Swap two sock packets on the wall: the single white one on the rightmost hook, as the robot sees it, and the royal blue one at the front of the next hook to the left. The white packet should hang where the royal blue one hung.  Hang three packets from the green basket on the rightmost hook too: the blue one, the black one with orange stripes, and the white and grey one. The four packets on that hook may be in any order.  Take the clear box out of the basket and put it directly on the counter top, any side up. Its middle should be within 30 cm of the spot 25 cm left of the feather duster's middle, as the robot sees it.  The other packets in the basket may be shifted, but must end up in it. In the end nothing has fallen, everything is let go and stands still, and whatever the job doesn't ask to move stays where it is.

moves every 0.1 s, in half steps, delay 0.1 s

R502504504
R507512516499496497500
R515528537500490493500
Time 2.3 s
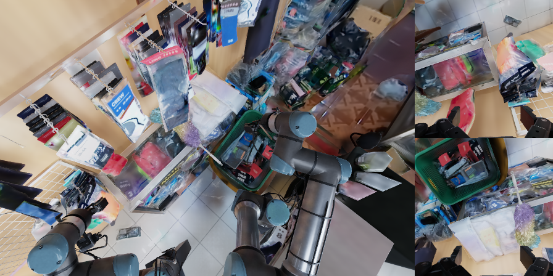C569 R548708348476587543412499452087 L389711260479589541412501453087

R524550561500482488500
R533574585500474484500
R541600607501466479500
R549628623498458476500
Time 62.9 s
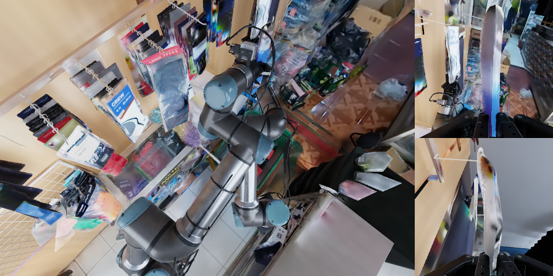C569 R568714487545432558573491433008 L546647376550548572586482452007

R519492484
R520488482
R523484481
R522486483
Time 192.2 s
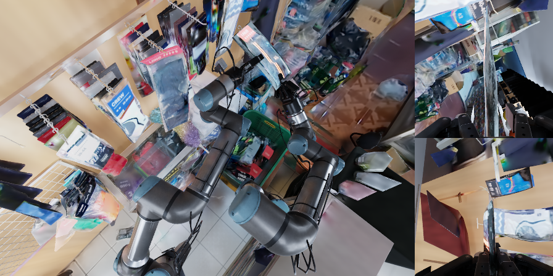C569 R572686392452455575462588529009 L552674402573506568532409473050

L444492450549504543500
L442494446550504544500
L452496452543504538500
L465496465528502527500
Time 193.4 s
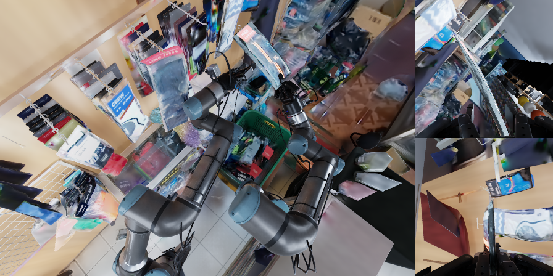C569 R572686392452455575462588529009 L543673393573506568553432450050

R503494507502500501491
R512478523507502504491
R527454552513502506491
R542428584522502511491
R558408620529502513491
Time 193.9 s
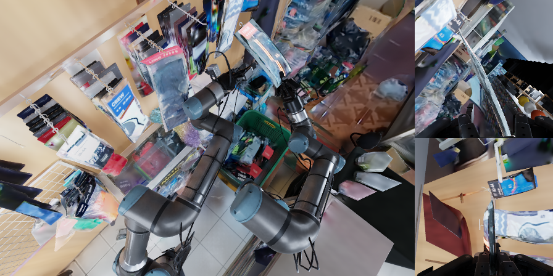C569 R574683395453452574461587531009 L543673393573506568553432450050

R568398654538504518491
R573398685542504523491
R572412710548504529491
R563436728550502533491
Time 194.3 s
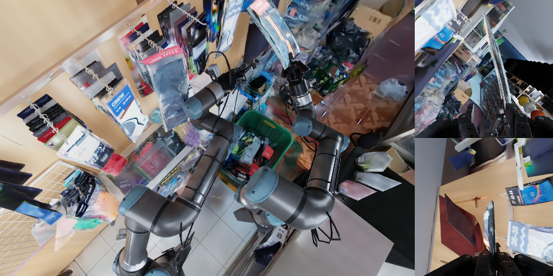C569 R582671412457439567456579544009 L543673393573506568553431450050

R548470737552502538491
R531508739552502541491
R511548729550500544491
R491588715548500548491
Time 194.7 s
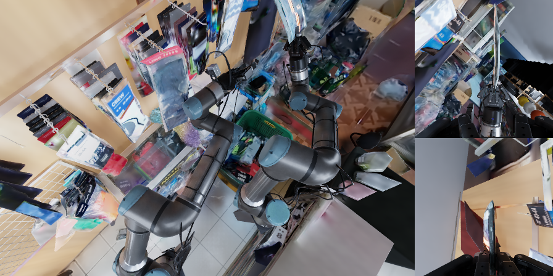C569 R589665440469421552446560559009 L543672393573506568552431450050

R474620690544498548491
R460644663539498547491
R452654633531496545491
R449652603527496540491
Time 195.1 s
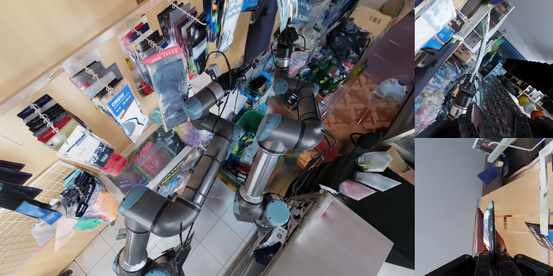C569 R587676464485408536437537568009 L543672393573506568552431450050

R454636575520496533491
R464606551515498525491
R474572531508498517491
R485544517505500510491
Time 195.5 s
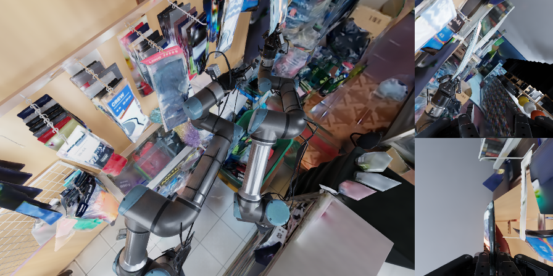C569 R582691474498404527432521570009 L543673393573506568552431450050

R492524509
R495514504
R499508502
R499506502
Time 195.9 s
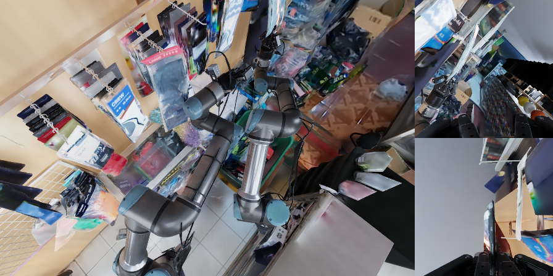C569 R580696476502403525431517570009 L543673393573506568552431450050

hold
hold
hold
hold
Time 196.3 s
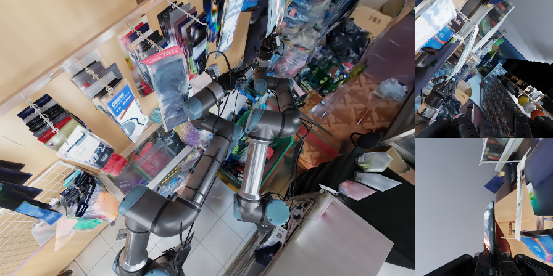C569 R580697476502403525431517571009 L543673393573506568552431450050

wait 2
R491502506
R482504515
R480506518
R475510522
R473510526
R474512524
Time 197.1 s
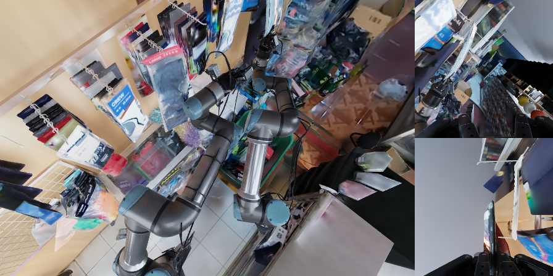C569 R578697478502403525431517571009 L543673393573506568552431450050

R475514522
R479514520
R480514518
R482514517
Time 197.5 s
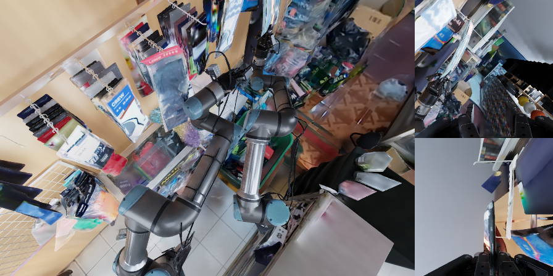C569 R575699481502403525431517571009 L543673393573506568552431450050

R482514517
R482514517
R482514517
R480514518
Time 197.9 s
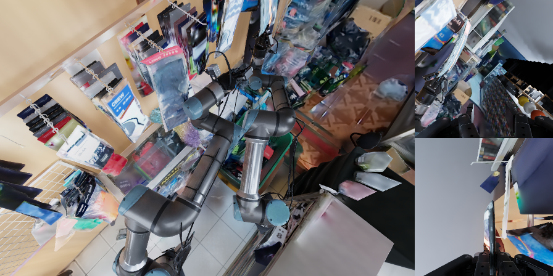C569 R573700483502403525431517571009 L543673393573506568552431450050

R479512520
R479510520
R480506518
R482504517
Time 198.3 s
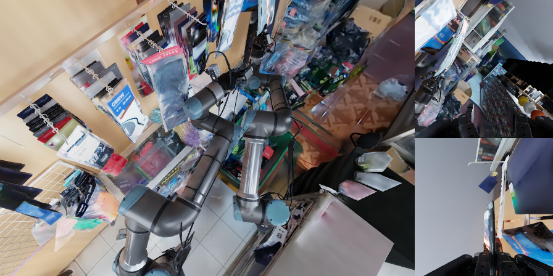C569 R570702485502403525431517571009 L543673393573506568552431450050

R483502516
R483502516
R485502514
R487502513
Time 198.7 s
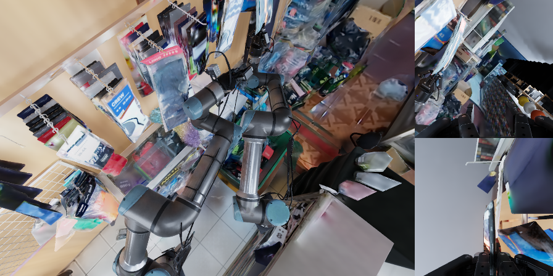C569 R568702487502403525431517571009 L543673393573506568552431450050

R489502510
R489502510
R490502508
R492502509
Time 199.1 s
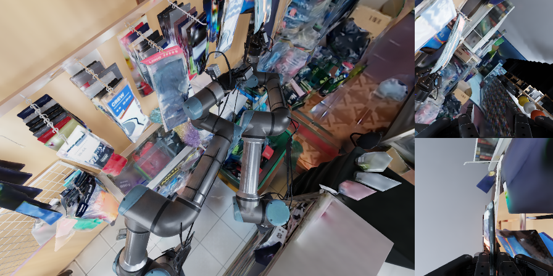C569 R567702488502403525431517571009 L543673393573506568552431450050

R493502508
R493502508
R493502508
R493502508
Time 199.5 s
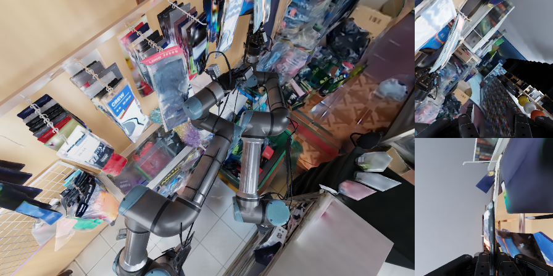C569 R566702489502403525431517571009 L543673393573506568552431450050

R493502508
R494502506
R494502506
R494502506
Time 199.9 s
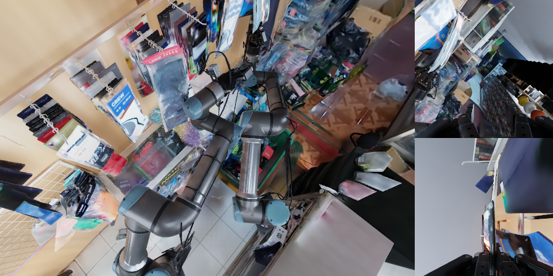C569 R565702489502403525431517571009 L543673393573506568552431450050

R493502508
R493502508
R494502506
R495502504
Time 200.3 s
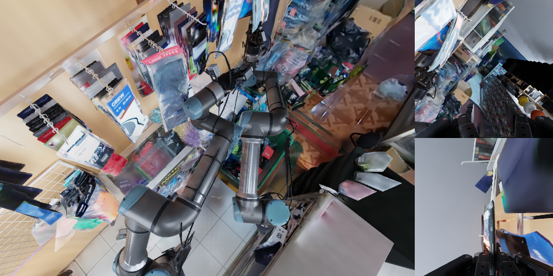C569 R564702490502403525431517571009 L543673393573506568552431450050

R498502503
hold
hold
hold
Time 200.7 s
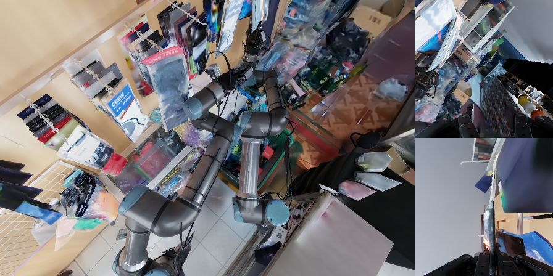C569 R564702490502403525431517571009 L543673393573506568553431450050

R499500502500500500522
R499500502500500500522
R500500500500500500523
R500500500500500500523
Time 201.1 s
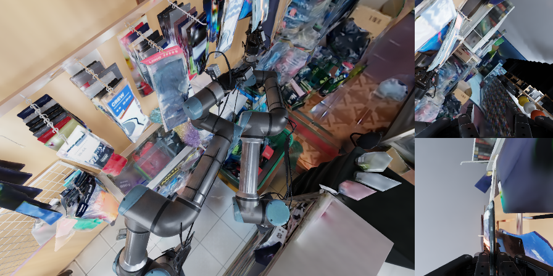C569 R564703491502403525431517570013 L543673393573506568553431450050

R501500498500500500514
hold
hold
hold
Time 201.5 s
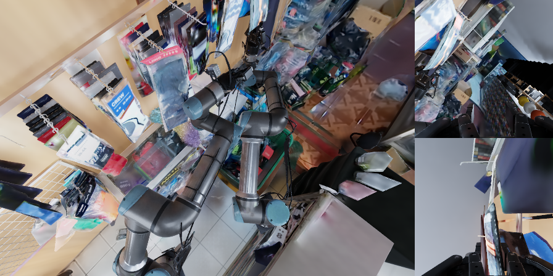C569 R564703491502403525431517570031 L543673393573506568553431450050

R497528493
R492584483
R488614477
R491606480
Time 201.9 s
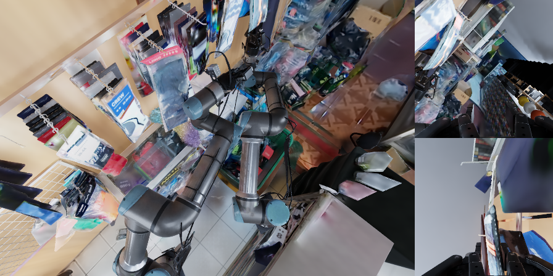C569 R563706490502403525431517571031 L543673393573506568553431450050

R492580486
R495548492
R498526496
R498514499
